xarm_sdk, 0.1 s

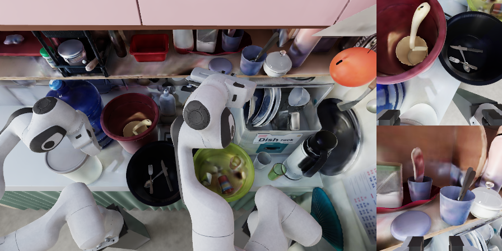R 379 -142 688, 83 -39 -39, -40 -91 7, 23. L 288 377 406, 10 -18 -98, -86 -50 0, 78. Camera -135 -12 1233, 51 0 -86, 0 -100 0
right.set_servo_cartesian([379.2, -142.5, 687.9, 170.4, -66.5, -15.0])
right.set_gripper_position(255)
left.set_servo_cartesian([288.2, 377.0, 405.6, 179.8, -11.6, -59.8])
left.set_gripper_position(847)

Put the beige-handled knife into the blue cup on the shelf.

right.set_servo_cartesian([364.0, -125.3, 653.5, 166.1, -60.2, -12.1])
right.set_gripper_position(273)
left.set_servo_cartesian([288.1, 377.3, 405.8, 179.8, -11.6, -59.8])
left.set_gripper_position(850)
